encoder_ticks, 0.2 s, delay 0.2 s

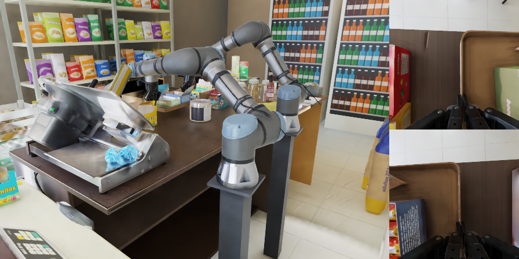R joints -92 -126 -82 -55 97 6, 728 -457 73, 13 13 -98, -12 -98 -14, 4. L joints -112 -148 -41 -72 84 -16, 760 -141 72, 9 -15 -98, -11 -98 14, 4. Camera -352 1223 508, 49 -81 -32, -86 -51 0
1007,613,1119,1422,3157,2117,4,773,362,1576,1226,3002,1861,4

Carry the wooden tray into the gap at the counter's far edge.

1006,579,1095,1478,3157,2116,0,775,342,1542,1277,3002,1862,0
